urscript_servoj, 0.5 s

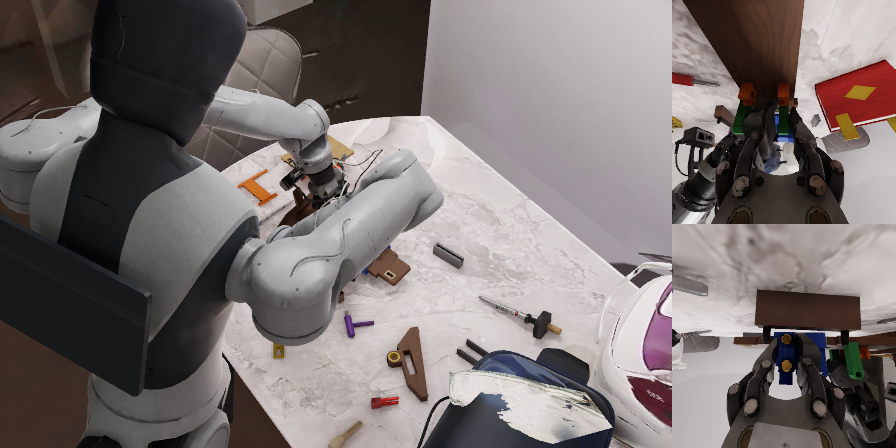R joints 8 -81 -53 -102 -74 -37 63, 418 -113 40, 64 -17 -75, 23 97 -2, 20. L joints -2 -90 34 -45 -148 44 12, 516 -28 73, 5 -35 -94, 96 -25 15, 13. Camera -613 -669 1398, 60 35 -72, 50 -87 0
servoj([0.1379, -1.4220, -0.9191, -1.7720, -1.2841, -0.6385, 1.0976]) # right
rq_move(214) # right
servoj([-0.0289, -1.5774, 0.5872, -0.7773, -2.5800, 0.7639, 0.2174]) # left
rq_move(227) # left

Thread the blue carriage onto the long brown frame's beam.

servoj([0.1286, -1.4645, -0.9064, -1.7329, -1.2578, -0.6426, 1.0943]) # right
rq_move(255) # right
servoj([-0.0289, -1.5773, 0.5870, -0.7772, -2.5800, 0.7659, 0.2174]) # left
rq_move(255) # left
